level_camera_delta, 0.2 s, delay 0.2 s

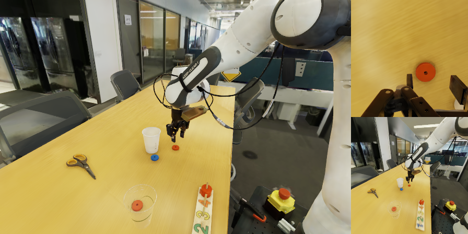R 30 463 718, 0 100 0, -70 0 -71, 53. Camera 532, 2 44 90, 100 -4 0

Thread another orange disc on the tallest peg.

R496509506500497500501
